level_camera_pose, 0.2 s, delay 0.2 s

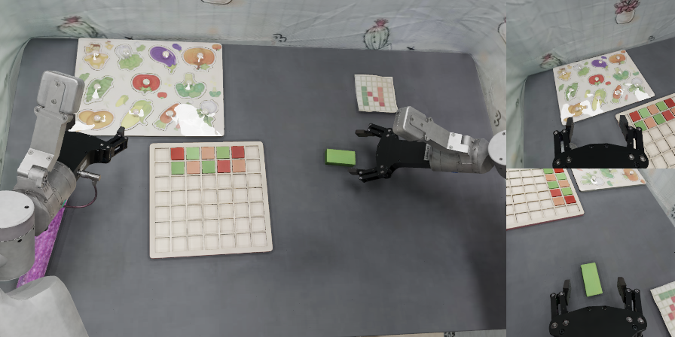R 308 779 330, -71 65 25, 22 -14 97, 70. L -157 675 302, 16 59 79, 98 1 -21, 71. Camera 840, 12 93 34, 99 -13 0
R577695333429565525522486597070 L461669326516559579598501479071

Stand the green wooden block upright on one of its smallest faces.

R579695334425561524530499595070
